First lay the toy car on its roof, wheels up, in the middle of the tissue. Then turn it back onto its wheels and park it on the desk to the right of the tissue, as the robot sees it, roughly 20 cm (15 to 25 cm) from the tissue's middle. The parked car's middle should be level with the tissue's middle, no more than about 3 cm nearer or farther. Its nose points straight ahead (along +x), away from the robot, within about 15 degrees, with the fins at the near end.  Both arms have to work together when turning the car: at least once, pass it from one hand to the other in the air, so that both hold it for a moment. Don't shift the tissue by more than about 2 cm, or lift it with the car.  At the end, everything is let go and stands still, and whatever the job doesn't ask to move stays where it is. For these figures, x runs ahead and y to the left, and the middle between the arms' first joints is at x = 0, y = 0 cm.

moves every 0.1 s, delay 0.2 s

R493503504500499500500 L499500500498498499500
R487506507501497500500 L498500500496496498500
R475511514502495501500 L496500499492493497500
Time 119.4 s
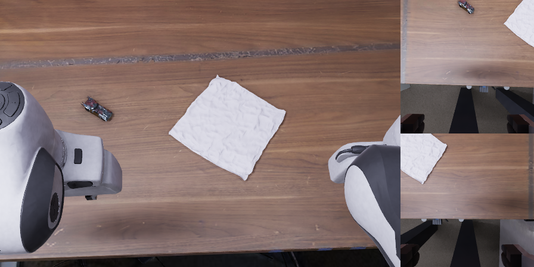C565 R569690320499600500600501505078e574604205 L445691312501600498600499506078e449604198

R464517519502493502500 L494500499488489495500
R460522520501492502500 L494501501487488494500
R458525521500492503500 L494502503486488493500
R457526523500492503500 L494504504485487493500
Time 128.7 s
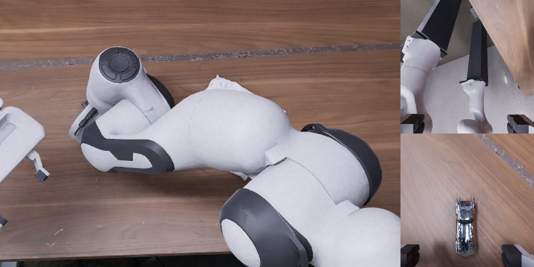C565 R443755383473594519555500583078e529653301 L432690310568552449555509583078e438600247

R491517509502499503500
R491512508502499504500
R492508507502500504500
R493503505502500503500
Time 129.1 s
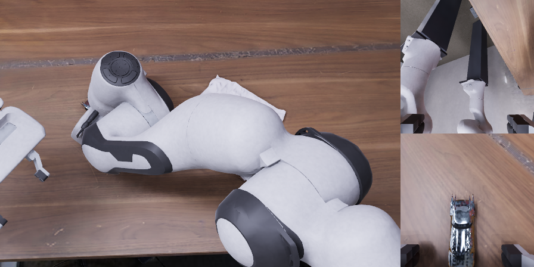C565 R442761384472594518554499584078e528658302 L432690310568552449555509583078e438600247

R494500503501500503500
R495499502501500503495
R496498501501500503495
R497499501501500503491
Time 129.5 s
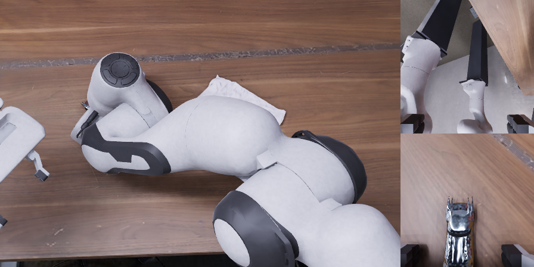C565 R441762385471594519554499584072e527661302 L432690310568552449555509583078e438600247

R497499501501500503491
R497499501501500503491
R497499501501500503491
R497499501501500503491
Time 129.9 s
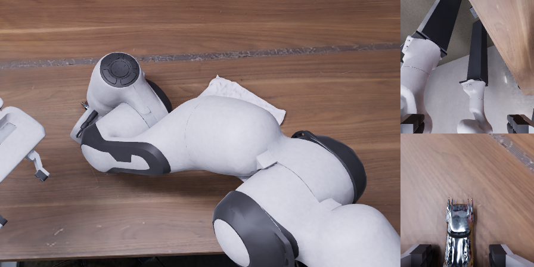C565 R441762385471594519554499584053e527661302 L432690310568552449555509583078e438600247

R497499500500500502491
R499500500500500502491
R500500500500500501491
R501499501500501501491
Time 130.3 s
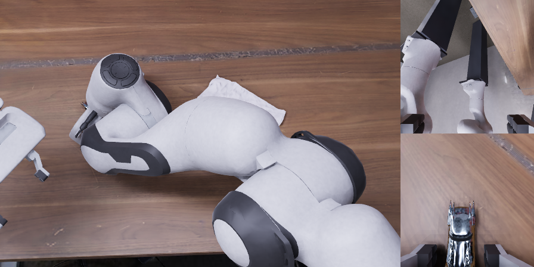C565 R440762385470593520554499584027e527661302 L432690310568552449555509583078e438600247

R501499501500501501491
R501499501500501501491
R501500500499501501495
R501500500499501501495
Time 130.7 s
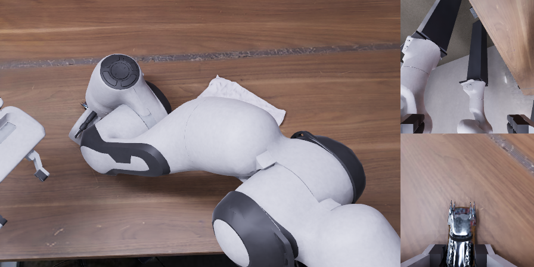C565 R440762385470593520554499584026e527661302 L431689310568553449555509583078e438600247

R501495500499501501495 L502500503498498499500
R501491500499501501506 L503500506496496498500
R504478499499501503500 L507499514491491496500
R507465497498501505500 L508499521487488494500
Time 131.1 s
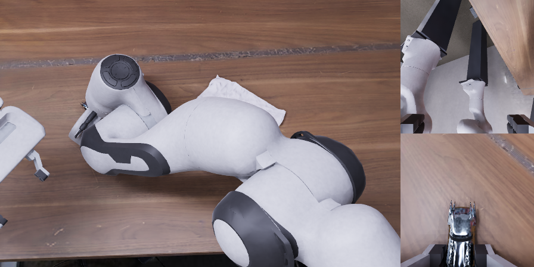C565 R440761385469593520554499584026e528661303 L433689310570551450553510584078e438600247

R514454494496501508500 L507501525485487494500
R521447488494501510500 L503504528484488493500
R526447483492501512500 L501506528485489493500
R529447478492501513500 L501506528485489493500
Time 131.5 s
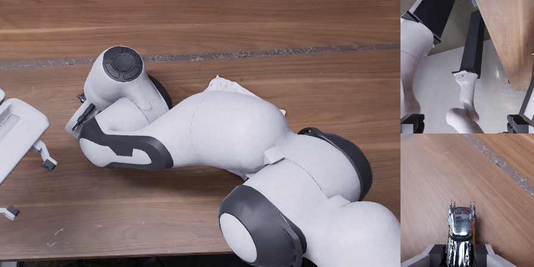C565 R440751388462590519554505584026e533655304 L437687315579541454542517589078e437601251

R529449474491501513500 L501505527485489493500
R529451471492501513500 L501504527485489493500
R523464473493500509500 L499504521489492495500
R523465472494500509500 L499505521489492495500
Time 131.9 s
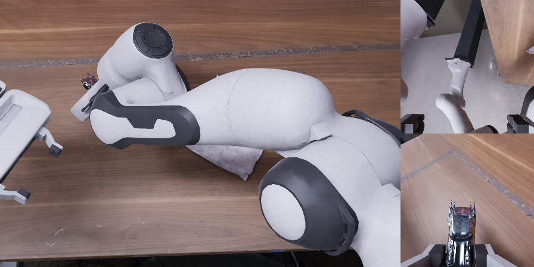C565 R445738387450586514554518582026e543647306 L439686321586531459534525590078e435603256

R523464472493501510500 L500504522489491495500
R523459471493501512500 L501503524487490494500
R521467474494500508500 L499504519490493495500
R523466474494500508500 L499505520490493495500
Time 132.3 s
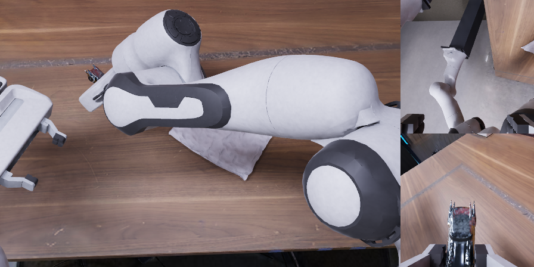C565 R450727384440580510552529580026e554640306 L441686326591523465527533591078e434605260

R523466472493500509500 L500505521489492495500
R523462469492500511500 L501505524487490494500
R520471471494499507500 L499506519490492495500
R523472470493499508500 L499506521489492494500
